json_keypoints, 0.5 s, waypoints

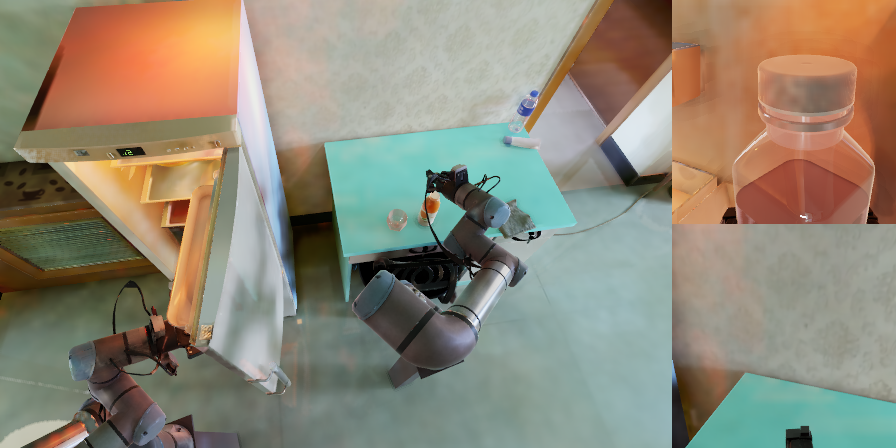R 472 -605 347, 88 9 -46, 11 -99 1, 0. L 219 152 369, 11 -91 -41, -99 -12 0, 68. Camera -138 -43 1331, 47 -17 -86, -35 -94 0
{"right": {"points": [365.5, -615.4, 402.0, 470.5, -594.3, 346.8, 472.7, -614.7, 346.9]}, "left": {"points": [205.4, 260.5, 418.1, 175.5, 146.4, 368.9, 262.8, 157.4, 369.0]}}

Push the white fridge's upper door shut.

{"right": {"points": [365.6, -615.3, 401.8, 470.5, -594.3, 346.6, 472.7, -614.3, 346.7]}, "left": {"points": [205.3, 260.8, 452.6, 195.0, 149.1, 403.5, 243.3, 155.1, 403.6]}}
